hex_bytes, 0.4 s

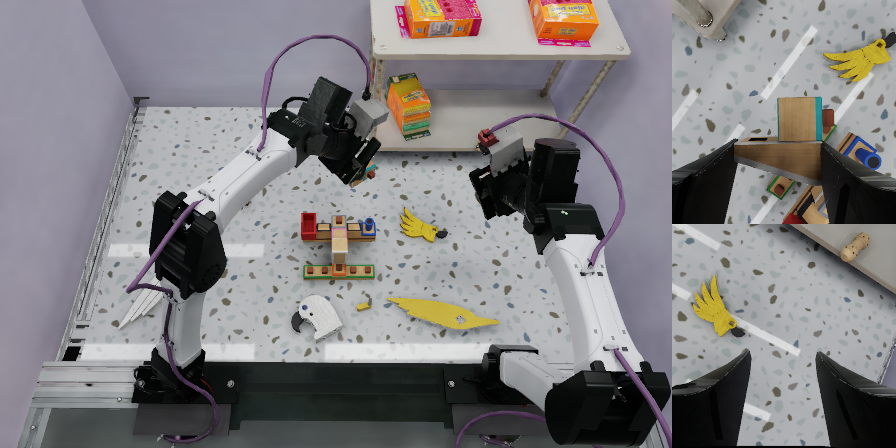R 302 732 494, -22 58 78, 87 -25 43, 52. L 37 774 578, 55 74 40, 60 -2 -80, 63. Camera 961, 0 87 49, 100 -1 0

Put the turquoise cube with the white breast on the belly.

8E278686C8AC9315ED6298938C157983980A7B1BD1
